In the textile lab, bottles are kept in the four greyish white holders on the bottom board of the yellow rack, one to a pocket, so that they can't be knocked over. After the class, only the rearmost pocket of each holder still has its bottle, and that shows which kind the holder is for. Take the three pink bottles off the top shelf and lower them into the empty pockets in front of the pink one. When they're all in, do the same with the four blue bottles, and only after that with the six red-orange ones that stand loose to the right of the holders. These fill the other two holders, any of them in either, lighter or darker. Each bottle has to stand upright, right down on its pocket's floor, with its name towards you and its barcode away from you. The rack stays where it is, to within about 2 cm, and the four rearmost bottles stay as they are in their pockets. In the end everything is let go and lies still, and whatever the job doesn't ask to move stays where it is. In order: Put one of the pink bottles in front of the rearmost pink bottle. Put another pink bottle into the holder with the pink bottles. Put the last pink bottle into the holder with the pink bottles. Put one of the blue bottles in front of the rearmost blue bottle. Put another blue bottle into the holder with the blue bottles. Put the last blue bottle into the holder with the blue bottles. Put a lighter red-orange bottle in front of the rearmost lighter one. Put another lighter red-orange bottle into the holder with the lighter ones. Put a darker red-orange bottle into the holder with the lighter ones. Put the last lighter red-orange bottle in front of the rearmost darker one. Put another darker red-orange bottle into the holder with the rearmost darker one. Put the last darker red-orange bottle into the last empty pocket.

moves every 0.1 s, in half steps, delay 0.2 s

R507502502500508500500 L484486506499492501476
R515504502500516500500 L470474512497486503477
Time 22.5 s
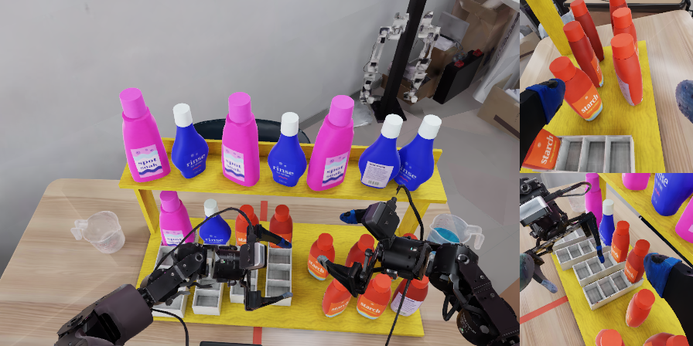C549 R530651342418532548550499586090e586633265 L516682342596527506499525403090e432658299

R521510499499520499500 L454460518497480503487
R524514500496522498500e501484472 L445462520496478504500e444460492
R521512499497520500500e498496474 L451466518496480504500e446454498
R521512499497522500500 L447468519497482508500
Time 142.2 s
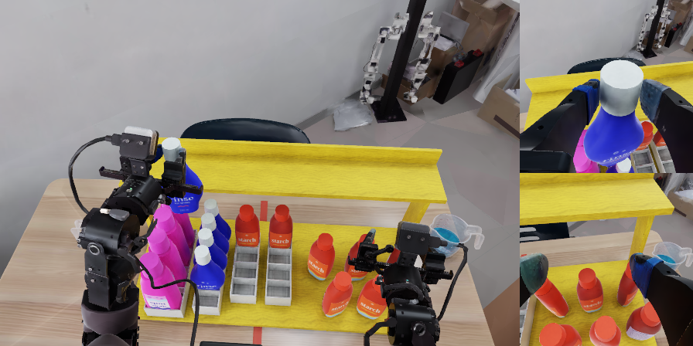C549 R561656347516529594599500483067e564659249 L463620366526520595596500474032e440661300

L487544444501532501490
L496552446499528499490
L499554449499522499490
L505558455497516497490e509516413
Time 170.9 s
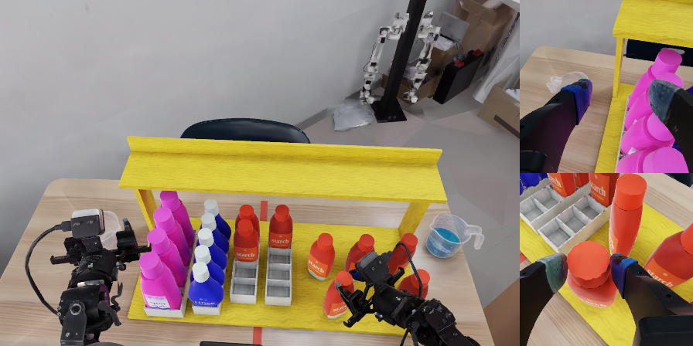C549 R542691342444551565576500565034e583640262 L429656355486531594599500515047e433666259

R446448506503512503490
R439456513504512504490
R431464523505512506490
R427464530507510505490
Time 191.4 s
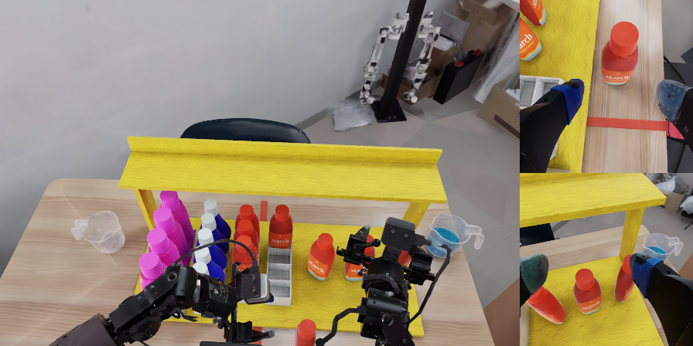C549 R560658349531531590595499468067e568658257 L506685320578563500500500400060e424659287

Re465524494 L516504494501508501500e499484531
L517504492501510501500e497480535
R504496499 L510504499503510503500
R504498499e469516493 L508502503503508503500
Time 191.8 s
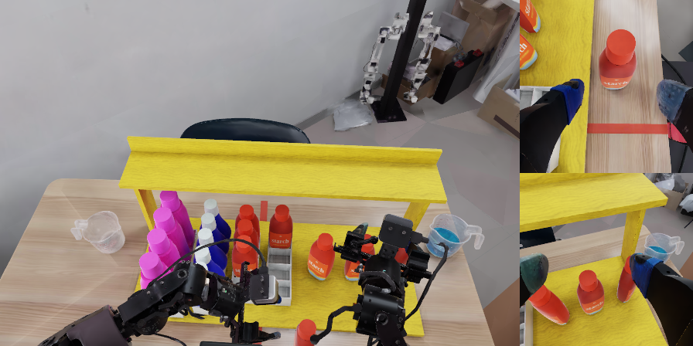C549 R559657349532531590594500467067e563663258 L509686319577563497495500400060e425658291

Re458522493 L514502495500508500500
L513500496e502484526
L507500499e496482522
Re480508496 L498498504
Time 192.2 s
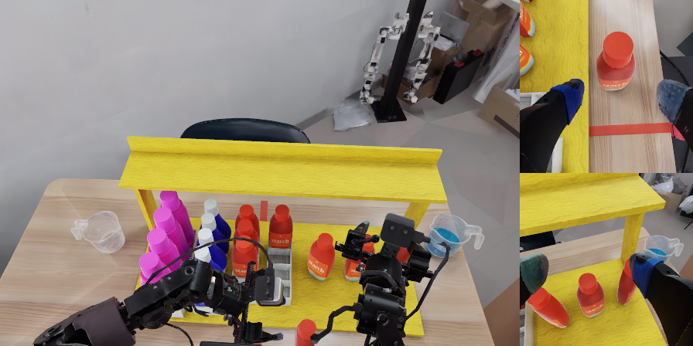C549 R559656350532530590594501466067e559665258 L512687318576564492489501401060e426656295

Re480508496 L495500507
L499500501
hold
hold
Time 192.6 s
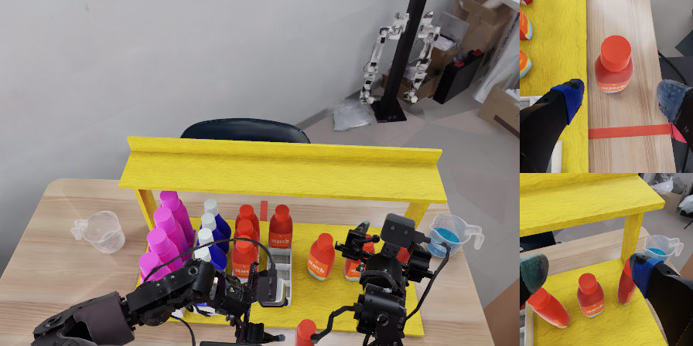C549 R559656350532530590594501466067e557666258 L512686318576564492488501401060e425654298

hold
hold
hold
hold
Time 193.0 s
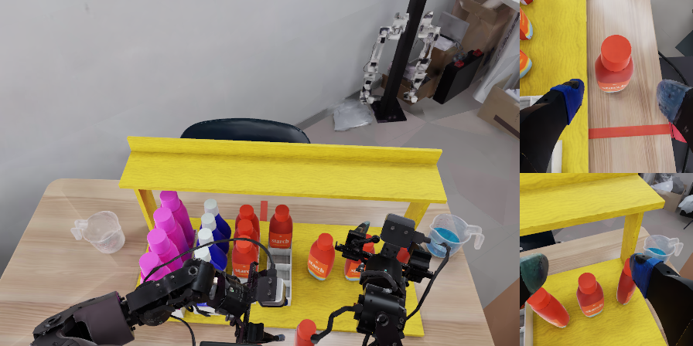C549 R559656349532530590594501466067e556666258 L512686318576564492488501401060e425654298

L520516498
L534530496
L539528492
L536522489e525506515
L530520491e522502518
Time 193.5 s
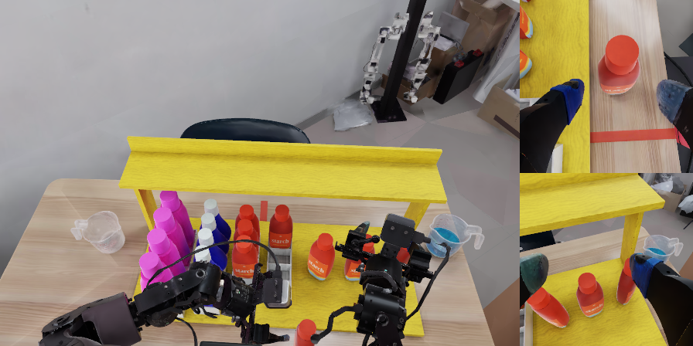C549 R559656349532530590594501466067e556666258 L515690319576565493489502401060e428656298

L524516497
L521510499
L519508496
L517508495
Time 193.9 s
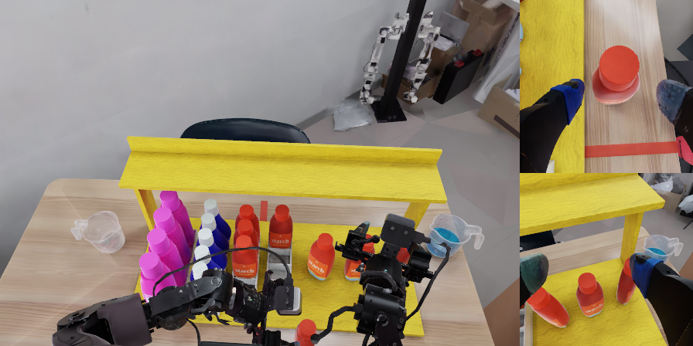C549 R559656349532530590594501466067e556666258 L520694318576565492489501401060e432657300

L516510496
L517508495
L516508494
L512504495
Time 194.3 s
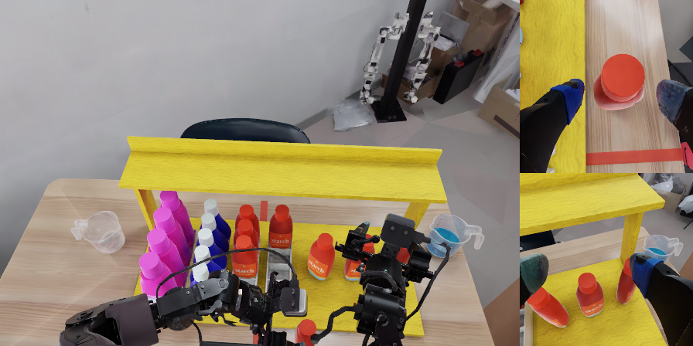C549 R559656349532530590594501466067e556666258 L522696318576565493489502401060e434658301

L507502496
L504500496
L504500496
L503500497
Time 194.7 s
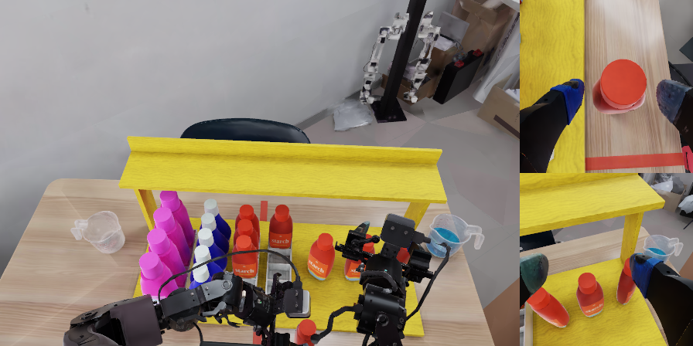C549 R559656349532530590594501466067e556666258 L524697318576565492489501401060e435659301

L503500497
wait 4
L500500500500500503460
L500500500500500503460
L500500500500500500460
L500500500500500500467
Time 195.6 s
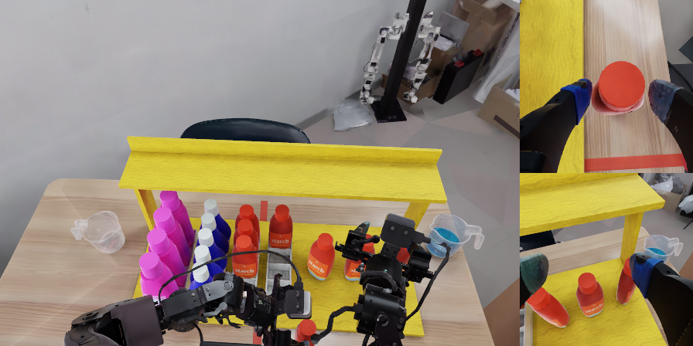C549 R559656349532530590594501466067e556666258 L524697317576565492489501401040e436659301

L500498500500500500467
L500498500500500500468
L500490500
L500480500
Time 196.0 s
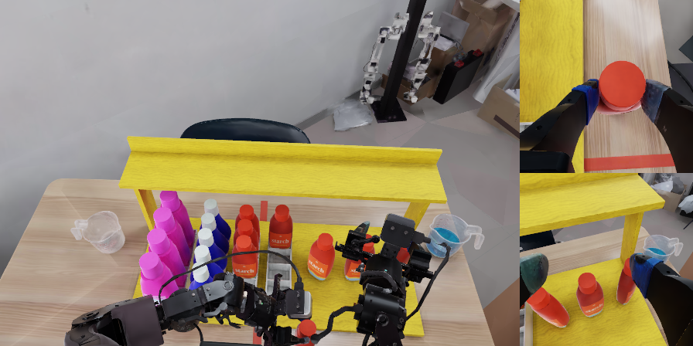C549 R559656349532530590594501466067e556666258 L524697317575565492489501401033e436659301

L499464499500494497490
L499448501502488496490
L494438505502478496490
L490434507500472497490
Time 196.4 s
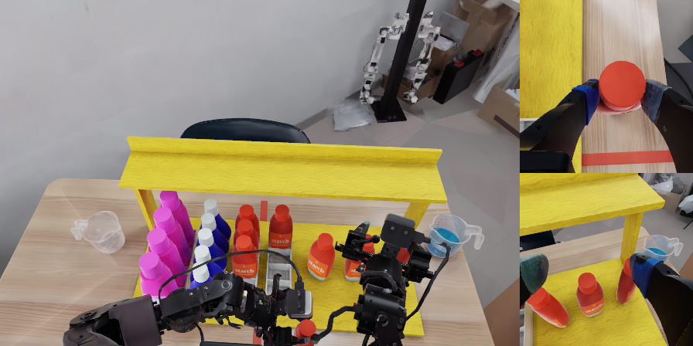C549 R559656349532530590594501466067e556666258 L523694317575566494492501400033e435659301

L484440512500468497490
L481448515502466496490
L475460523502464496490
L474468524501464499490
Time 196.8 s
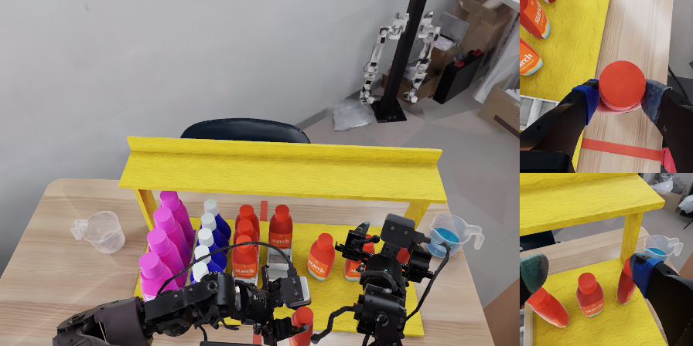C549 R559656349532530590594501466067e556666258 L521684319574566508510501400033e432658299

L469476531501462499490
L470478533503464497490
L467484536503464497490
L469486537501464499490
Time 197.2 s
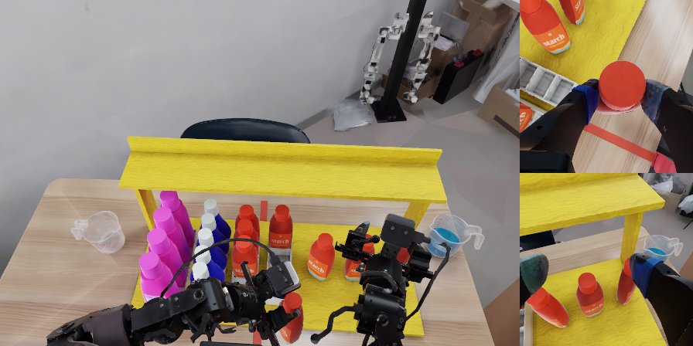C549 R559656349532530590594501466067e556666258 L515678324569566530539500408033e429658296

L467488538501462499490
L469488540504462499490
L467490538504464499490
L469492540503464497490
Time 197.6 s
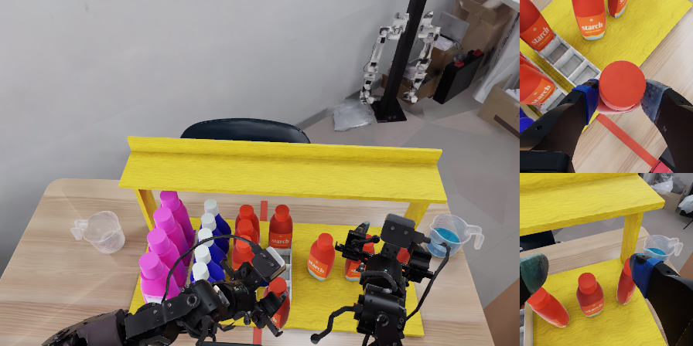C549 R559656349532530590594501466067e556666258 L508677332558567547563501422033e428659294

L469492543504464496490e519522480
L467494544504462499490e528528477
L467498541503460497490
L473502536500464497490
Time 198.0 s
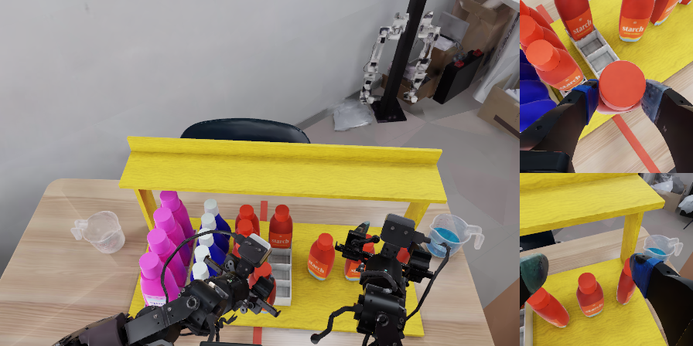C549 R559656349532530590594501466067e556666258 L501677340543566562581503441033e430661292

L482496528503478497490
L485496525504482499490e531524477
L483496526504480499490e536528472
L484502523502478496490
